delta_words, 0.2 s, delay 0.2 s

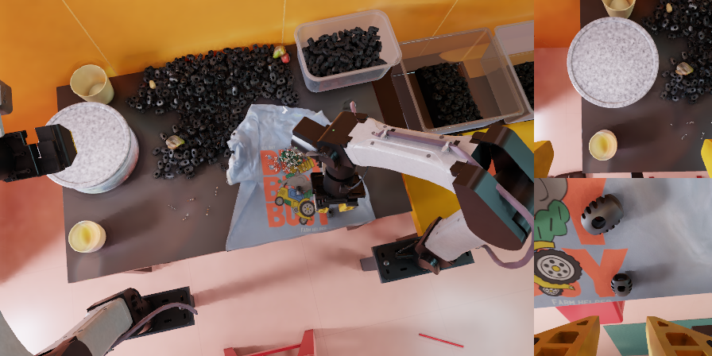R 144 786 154, 4 94 -35, 100 -2 6, 29. L -359 514 187, -9 88 47, 98 0 20, 94. Camera 834, 0 96 27, 100 0 0

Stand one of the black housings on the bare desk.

R left 1 down 12 near 2 ccw 2 close 1
